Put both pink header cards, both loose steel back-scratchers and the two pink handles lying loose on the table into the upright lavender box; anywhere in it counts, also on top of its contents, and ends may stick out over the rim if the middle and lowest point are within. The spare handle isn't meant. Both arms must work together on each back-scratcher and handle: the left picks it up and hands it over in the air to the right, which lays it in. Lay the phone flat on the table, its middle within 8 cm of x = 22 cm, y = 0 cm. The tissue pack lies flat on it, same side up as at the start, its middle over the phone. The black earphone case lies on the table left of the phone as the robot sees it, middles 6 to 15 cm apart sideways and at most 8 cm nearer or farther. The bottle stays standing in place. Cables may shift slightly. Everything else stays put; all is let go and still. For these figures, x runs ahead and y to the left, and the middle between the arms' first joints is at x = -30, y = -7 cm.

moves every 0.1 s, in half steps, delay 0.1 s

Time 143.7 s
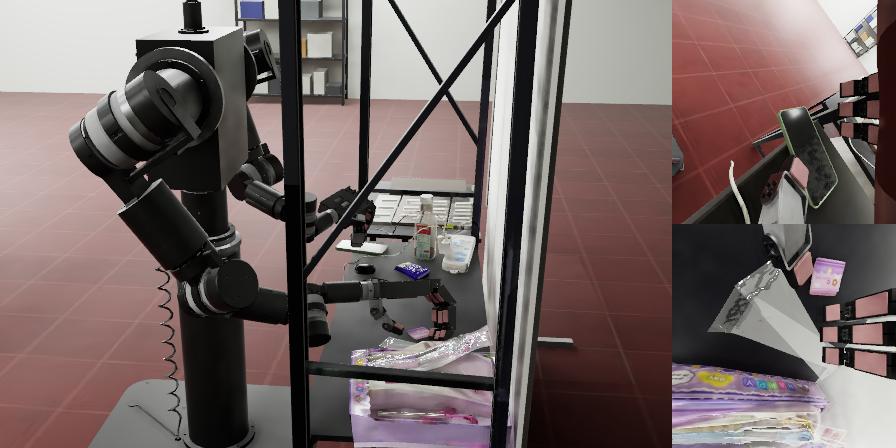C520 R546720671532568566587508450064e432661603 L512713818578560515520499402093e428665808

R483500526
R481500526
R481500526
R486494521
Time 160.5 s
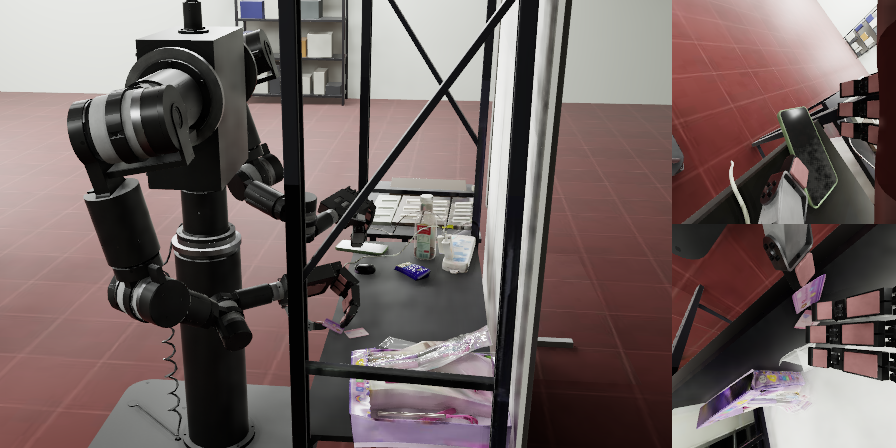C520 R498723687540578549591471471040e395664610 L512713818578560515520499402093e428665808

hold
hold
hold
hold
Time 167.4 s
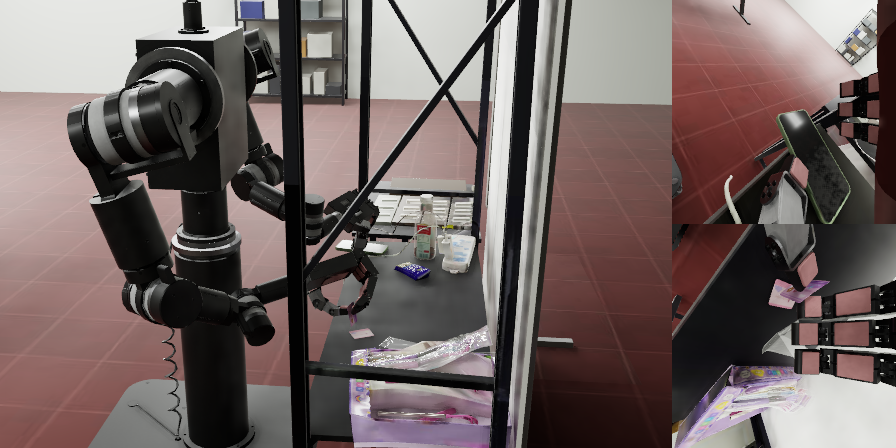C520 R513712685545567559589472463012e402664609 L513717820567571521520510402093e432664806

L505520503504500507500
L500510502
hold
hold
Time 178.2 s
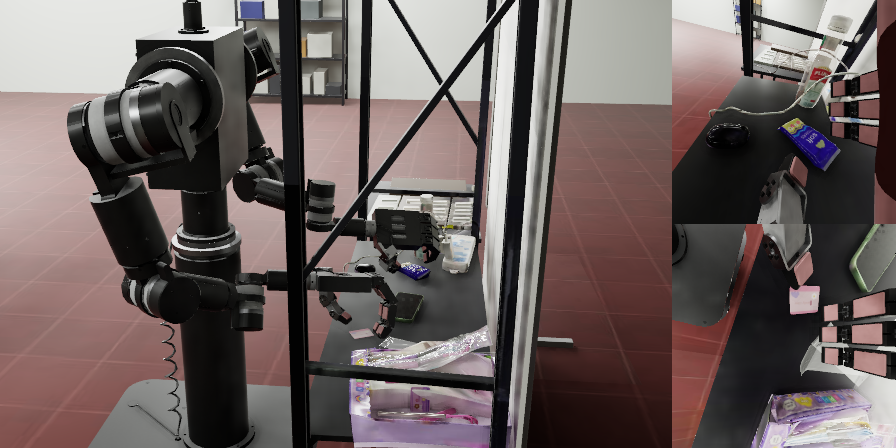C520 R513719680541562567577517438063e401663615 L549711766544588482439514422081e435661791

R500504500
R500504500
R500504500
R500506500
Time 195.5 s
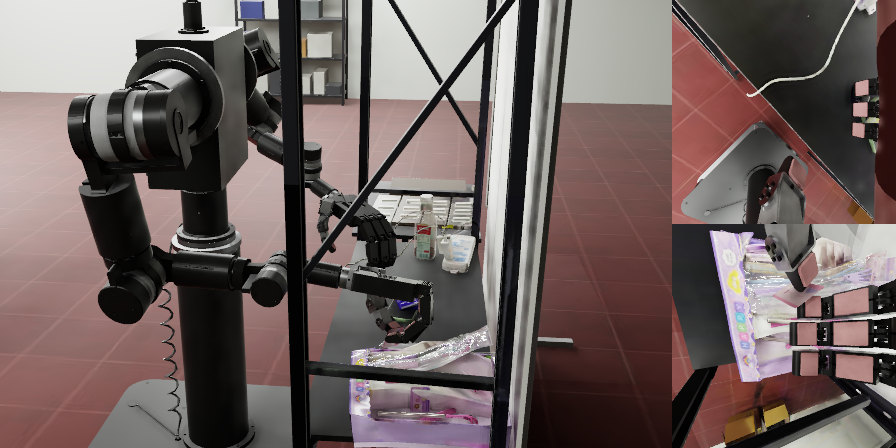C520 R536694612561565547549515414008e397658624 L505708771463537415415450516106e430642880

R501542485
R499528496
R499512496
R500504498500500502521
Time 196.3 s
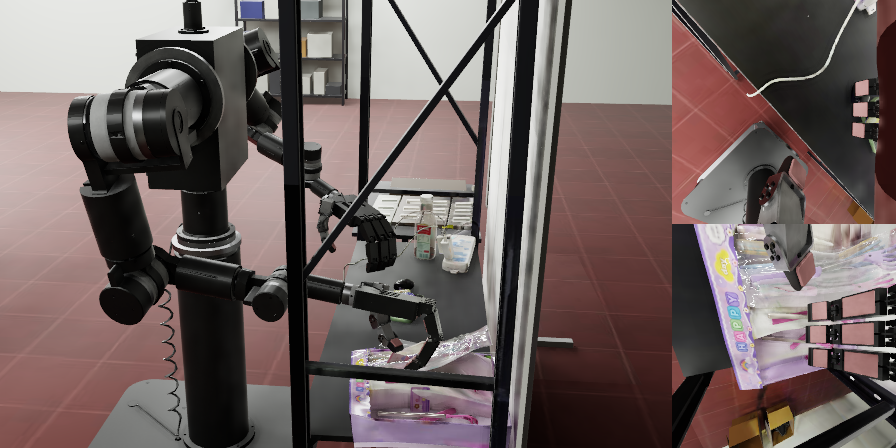C520 R537701609561564546548516414043e398658624 L505708771463537415415450516106e430642880

R502490498500500500505
R498460502
R494432509
R483430526500496498500
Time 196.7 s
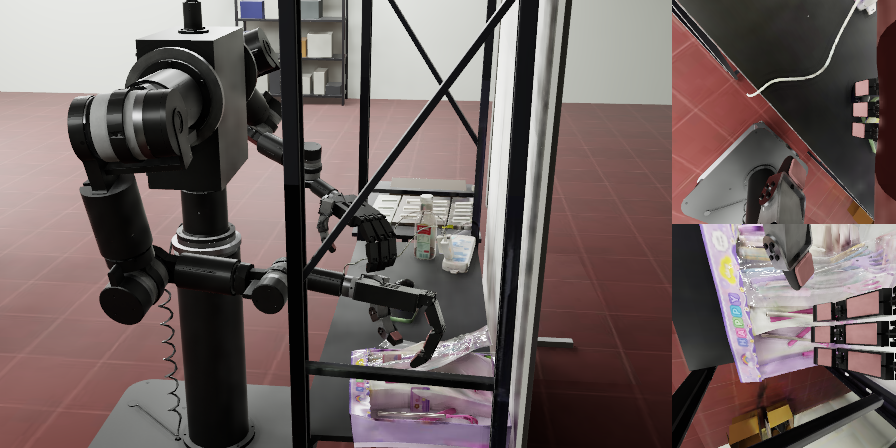C520 R536694610561565546548516414050e397658624 L505708771463537415415450516106e430642880

R473436540500494498500e474502493
R455452562500486500511e458504482
R444462577496480499511
R438474588500480498510
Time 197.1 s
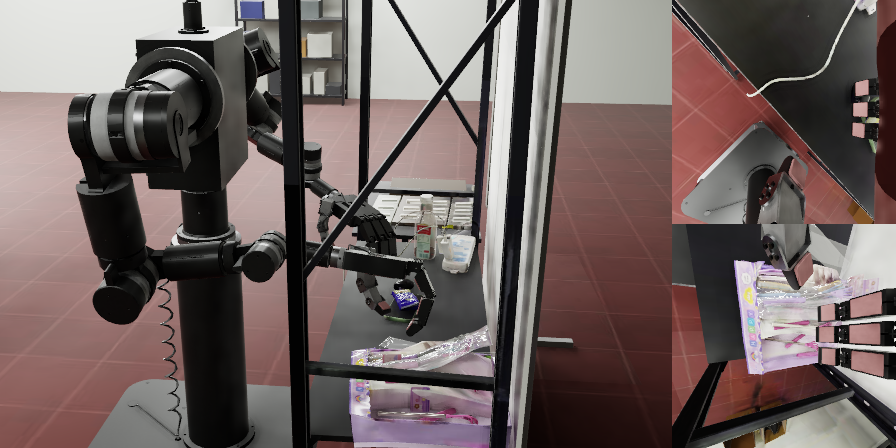C520 R529682621558564550555515418060e391658623 L505708771463537415415450516106e430642880

R437476590500478498507
R452484567500484500505e461500479
R469490541500490500500
R487494515
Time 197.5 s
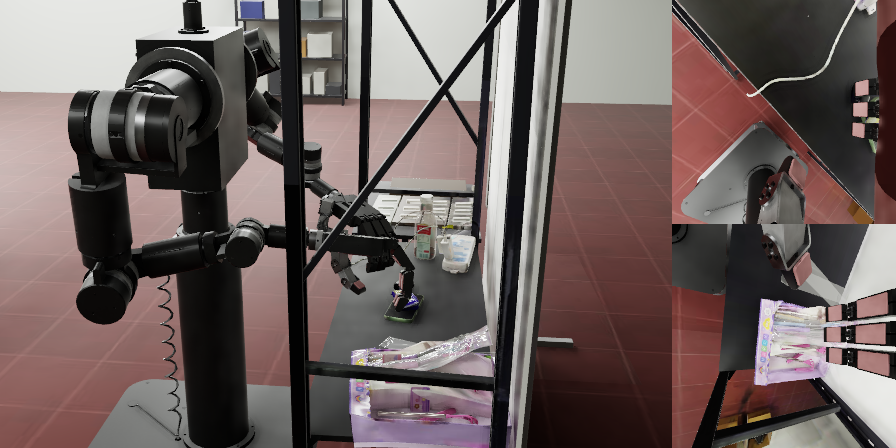C520 R518677637551563558565515426071e381657620 L505708771463537415415450516106e430642880

R496500501
hold
hold
hold
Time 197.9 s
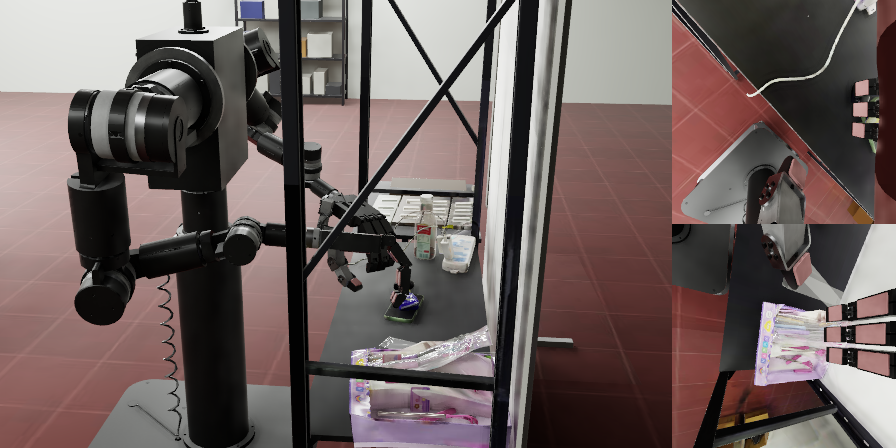C520 R517677638550563559567515427071e380658619 L505708771463537415415450516106e430642880

hold
hold
hold
hold
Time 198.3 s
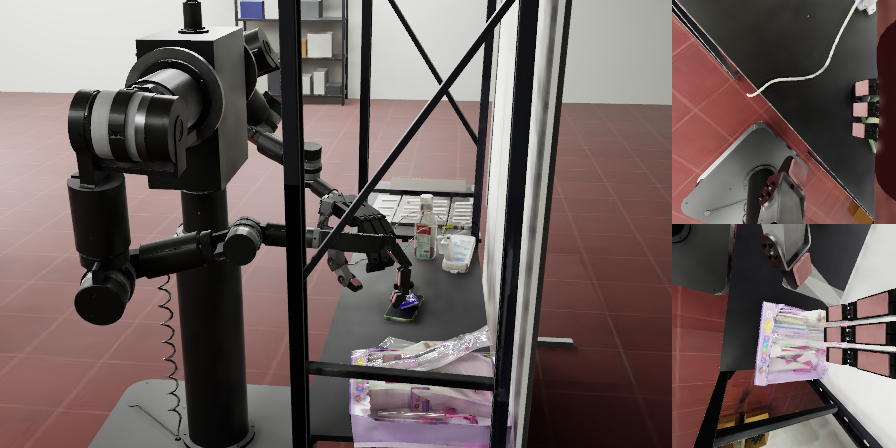C520 R517677638550564558566515427071e380658619 L505708771463537415415450516106e430642880

hold
hold
hold
hold
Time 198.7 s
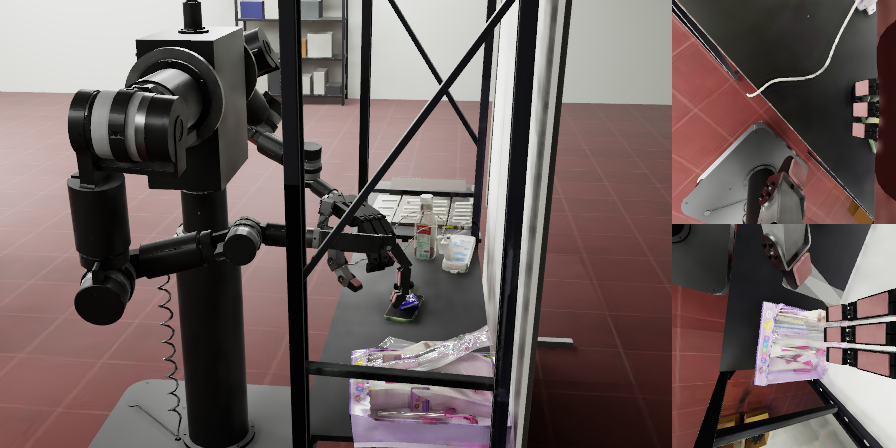C520 R517677638551564558566515427071e380658619 L505708771463537415415450516106e430642880

hold
hold
hold
hold
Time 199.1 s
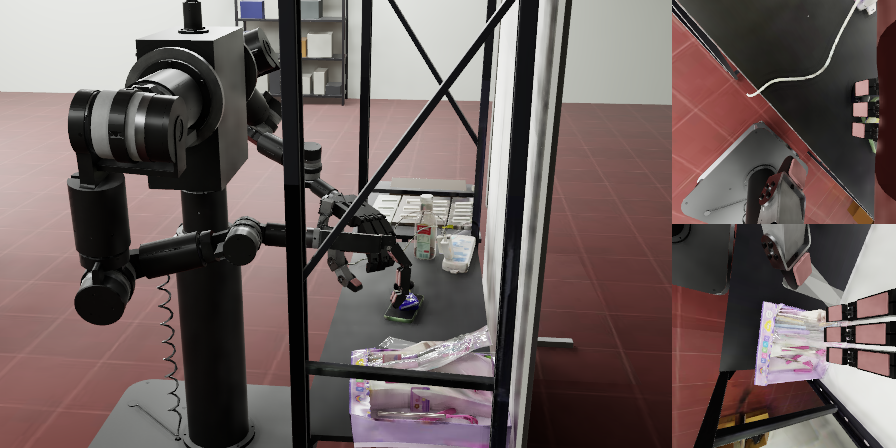C520 R517677638551564558566515427071e380658619 L505708771463537415415450516106e430642880

done
